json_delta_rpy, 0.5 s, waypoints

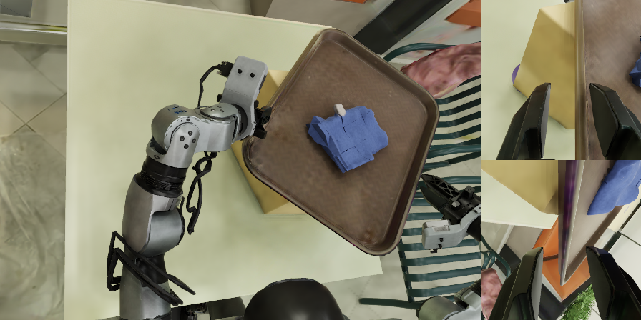R 260 -354 374, 75 19 -63, 46 54 71, 32. L 395 -40 340, 49 -68 -55, -49 -73 48, 31. Camera 136 212 870, 28 -36 -89, -6 -93 35

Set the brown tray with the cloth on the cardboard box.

{"right": {"position": {"x": -3.0, "y": -29.7, "z": 28.9}, "rotation": {"roll": 6.4, "pitch": -7.6, "yaw": -9.3}, "grip": 1.00}, "left": {"position": {"x": 16.4, "y": 19.6, "z": 31.2}, "rotation": {"roll": -2.0, "pitch": -6.3, "yaw": 5.3}, "grip": 1.00}}
